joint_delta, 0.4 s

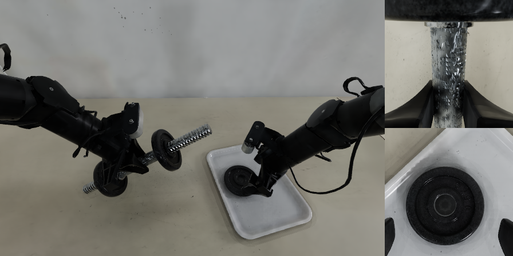R joints 13 99 -43 48 28 -88, 298 -169 58, 19 36 -91, 86 -51 -2, 100. L joints -18 93 -49 -45 40 98, 283 102 124, 13 -51 -85, -99 -13 -7, 24. Camera 16 -12 471, 74 0 -67, -1 -100 -1

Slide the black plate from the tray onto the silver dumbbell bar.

R528563516633431381500 L500500500500500500476
